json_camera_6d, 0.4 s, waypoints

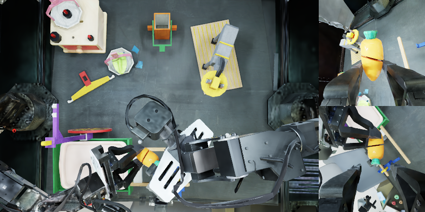R 4 115 493, -43 21 88, 60 -66 45, 46. L -44 114 556, 82 -35 44, 2 81 59, 29. Camera 852, -1 -3 -100
{"right": {"position": [0.004, 0.115, 0.493], "rotation": [-0.676, -0.720, -0.154, 0.600, -0.660, 0.453], "gripper": 0.046}, "left": {"position": [-0.044, 0.114, 0.556], "rotation": [0.565, 0.478, -0.673, 0.022, 0.806, 0.592], "gripper": 0.029}}

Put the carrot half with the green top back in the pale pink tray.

{"right": {"position": [-0.015, 0.125, 0.537], "rotation": [-0.683, -0.715, -0.149, 0.601, -0.667, 0.441], "gripper": 0.046}, "left": {"position": [-0.044, 0.114, 0.556], "rotation": [0.565, 0.479, -0.672, 0.022, 0.806, 0.592], "gripper": 0.017}}
